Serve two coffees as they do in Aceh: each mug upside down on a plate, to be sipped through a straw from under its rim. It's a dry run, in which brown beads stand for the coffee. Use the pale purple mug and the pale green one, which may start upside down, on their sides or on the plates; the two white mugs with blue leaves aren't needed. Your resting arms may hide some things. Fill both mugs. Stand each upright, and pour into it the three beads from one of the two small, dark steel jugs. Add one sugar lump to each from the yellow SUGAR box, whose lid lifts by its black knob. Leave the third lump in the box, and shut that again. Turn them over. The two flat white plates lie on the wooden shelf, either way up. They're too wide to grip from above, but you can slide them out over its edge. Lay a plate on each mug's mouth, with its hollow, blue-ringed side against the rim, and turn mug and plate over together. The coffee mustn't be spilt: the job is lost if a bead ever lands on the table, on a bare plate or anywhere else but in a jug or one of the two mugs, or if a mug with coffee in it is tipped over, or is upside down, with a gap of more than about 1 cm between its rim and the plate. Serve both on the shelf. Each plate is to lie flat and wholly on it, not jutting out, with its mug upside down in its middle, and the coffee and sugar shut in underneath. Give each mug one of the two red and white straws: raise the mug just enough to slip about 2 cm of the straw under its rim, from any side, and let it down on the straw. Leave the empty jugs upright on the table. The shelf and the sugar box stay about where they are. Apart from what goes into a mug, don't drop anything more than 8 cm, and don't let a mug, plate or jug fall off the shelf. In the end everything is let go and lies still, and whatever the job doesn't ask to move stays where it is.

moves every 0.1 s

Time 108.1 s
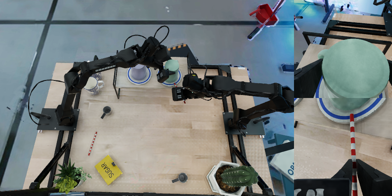C566 R547710352458585532590534528005 L538696383584553511514499401072

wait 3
R497505503 L499499503498500499490
R493510504 L498498506495500498490
R494509504 L497497507494501497490
R497507503 L497498507494501498490
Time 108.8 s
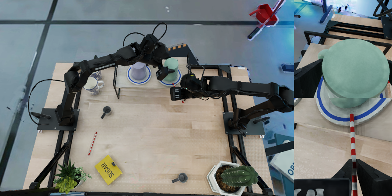C566 R545713353458585532590534527005 L538696385585551508513494401072

R500503502 L497499505495500499490
R500503501 L498499503497500499490
R500502500 L499500502
R501502499
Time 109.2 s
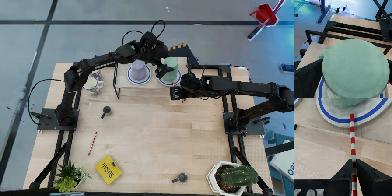C566 R545713354458585532590535527005 L537695387586550506513489401072

hold
R501502500
R501502500
R501502499
R501502499
R501502499
R501502500
hold
R501502499
R501502499
hold
R499502502
R499502504
R499502504501500499496
R499502504
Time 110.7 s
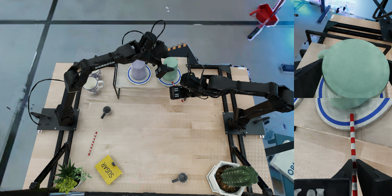C566 R545713355458585533590534527004 L537695387586550506513489401072

R498502504
R498501505
R498501505
R498501504501500500496
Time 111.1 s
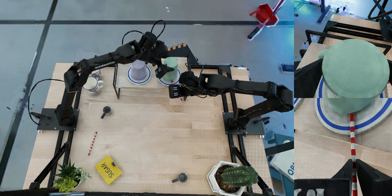C566 R544714357458585533590534527004 L537695387586550506513489401072

R498502504
R498502505501499501496
R498502505502499501496
R499502504
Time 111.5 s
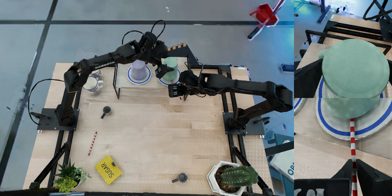C566 R543714359457583535589534529004 L537695387586550506513489401072

R499502504
R499502504501500500496
R498502505
R499502503
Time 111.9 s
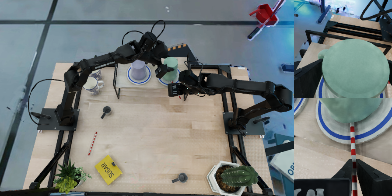C566 R543715361457583536589534529004 L537695387586550506513489401072

R500501502
R500501501
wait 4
L501500499501500500490
L501500498503499501490
